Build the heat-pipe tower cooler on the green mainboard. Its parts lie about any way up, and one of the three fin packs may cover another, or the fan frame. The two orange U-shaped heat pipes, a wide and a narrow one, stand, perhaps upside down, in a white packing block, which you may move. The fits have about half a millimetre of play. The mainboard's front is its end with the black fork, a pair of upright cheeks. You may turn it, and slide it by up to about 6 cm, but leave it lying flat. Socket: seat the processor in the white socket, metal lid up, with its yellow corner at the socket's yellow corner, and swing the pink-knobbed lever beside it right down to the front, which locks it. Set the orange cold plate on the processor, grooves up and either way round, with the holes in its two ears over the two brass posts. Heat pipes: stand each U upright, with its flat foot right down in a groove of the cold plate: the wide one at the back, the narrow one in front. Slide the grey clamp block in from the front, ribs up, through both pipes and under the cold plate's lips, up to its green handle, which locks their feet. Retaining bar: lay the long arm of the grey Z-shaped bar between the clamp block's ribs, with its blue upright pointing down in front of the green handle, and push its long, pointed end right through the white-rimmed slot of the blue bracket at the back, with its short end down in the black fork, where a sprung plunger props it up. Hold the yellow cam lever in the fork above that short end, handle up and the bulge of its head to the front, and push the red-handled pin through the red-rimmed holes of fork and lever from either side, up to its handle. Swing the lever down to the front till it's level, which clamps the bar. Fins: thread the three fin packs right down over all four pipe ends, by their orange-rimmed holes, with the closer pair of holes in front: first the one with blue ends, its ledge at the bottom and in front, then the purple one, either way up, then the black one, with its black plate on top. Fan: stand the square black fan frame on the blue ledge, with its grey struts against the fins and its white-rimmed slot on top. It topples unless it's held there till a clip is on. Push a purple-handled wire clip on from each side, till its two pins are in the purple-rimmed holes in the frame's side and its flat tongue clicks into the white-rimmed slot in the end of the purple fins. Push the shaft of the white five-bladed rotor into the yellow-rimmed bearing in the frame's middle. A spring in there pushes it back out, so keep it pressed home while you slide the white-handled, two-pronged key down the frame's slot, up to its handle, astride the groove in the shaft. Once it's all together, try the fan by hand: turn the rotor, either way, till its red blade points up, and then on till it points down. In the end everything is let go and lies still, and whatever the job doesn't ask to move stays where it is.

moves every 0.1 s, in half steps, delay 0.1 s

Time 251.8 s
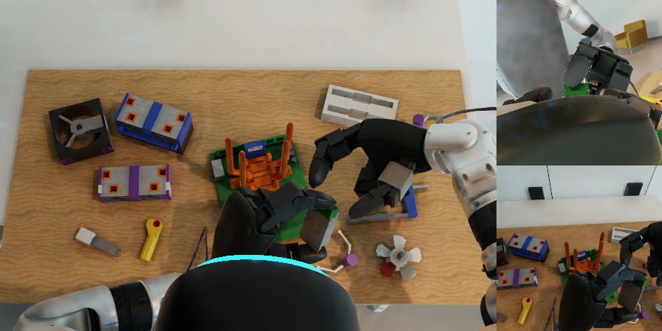C568 R522672314426495433435531570054e566650279 L519676306598515514505416555063e447669275

R487496490
R484494490
R491496495
R491496495
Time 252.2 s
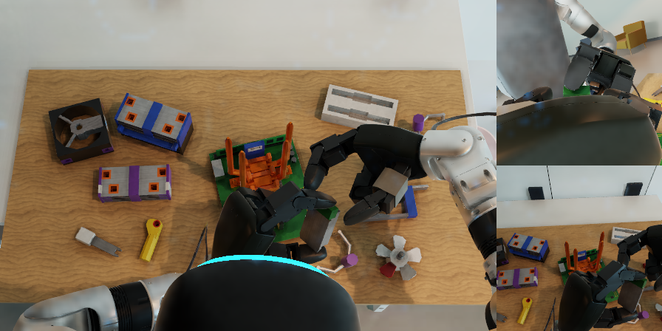C568 R520672312426495433435531570054e567651277 L519676306598515514505416555063e447669275

R489496493
R491496495
R495496497503500500460
R498498501503500500460
